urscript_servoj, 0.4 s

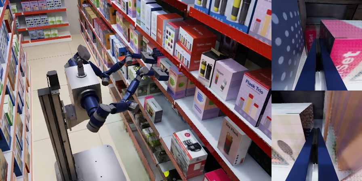R joints -35 122 70 -56 -44 55 41, 773 18 471, 96 2 -27, 1 -100 -2, 0. L joints -129 -92 115 -96 10 62 -23, 797 274 478, 96 -12 -27, -12 -99 2, 0. Torso joints 554. Base. Camera -141 -1387 1442, 32 76 -56, 92 -39 0
servoj([-0.6112, 2.1254, 1.2266, -0.9732, -0.7653, 0.9575, 0.7087]) # right
rq_move(255) # right
servoj([-2.2586, -1.6095, 2.0110, -1.6761, 0.1802, 1.0865, -0.4081]) # left
rq_move(255) # left
set_torso([0.554])
set_base([0.000, 0.000, 0.0000])

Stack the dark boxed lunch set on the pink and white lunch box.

servoj([-0.6871, 2.1225, 1.1714, -1.1120, -0.7548, 1.0281, 0.6705]) # right
servoj([-2.2192, -1.6110, 2.0295, -1.7745, 0.2054, 1.1488, -0.4094]) # left
set_base([0.000, 0.000, -0.0004])
